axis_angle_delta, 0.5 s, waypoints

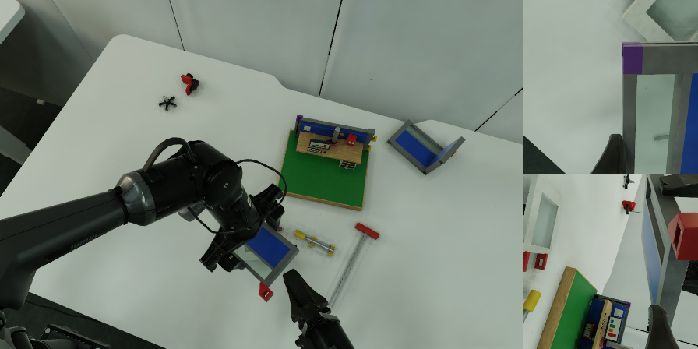R 230 -31 179, 69 66 -29, 11 30 95, 33. L 277 50 155, -10 -28 -96, 91 -41 3, 81. Camera 164 -1 733, 38 13 -92, 31 -95 0

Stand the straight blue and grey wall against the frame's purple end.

right position: -0.1 0.1 0.0; rotation: -0.07 -0.28 0.96 0.5; gripper: 3.4
left position: 0.0 -0.3 0.6; rotation: -0.82 -0.29 -0.49 1.0; gripper: 4.0
